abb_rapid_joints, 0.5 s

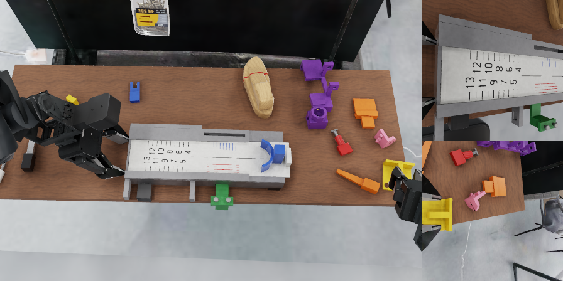R joints 8 -52 12 -109 -71 33 -33, 455 -365 152, 71 -6 -71, -9 -100 -1, 30. L joints -69 44 -105 -74 40 7 -42, 482 165 121, 2 -57 -82, -100 -4 0, 62. Camera 144 -27 936, 42 2 -91, 5 -100 0
T_ROB_R: MoveAbsJ [8.1,-52.2,11.9,-109.3,-71.2,32.9,-32.9], vmax, fine, tool0;
T_ROB_R: g_MoveTo 29.7;
T_ROB_L: MoveAbsJ [-69.0,43.9,-104.8,-74.3,39.7,7.0,-42.3], vmax, fine, tool0;
T_ROB_L: g_MoveTo 62.4;

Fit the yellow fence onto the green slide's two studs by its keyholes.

T_ROB_R: MoveAbsJ [4.8,-49.6,14.4,-104.3,-67.9,32.6,-30.6], vmax, fine, tool0;
T_ROB_R: g_MoveTo 30.0;
T_ROB_L: g_MoveTo 61.4;
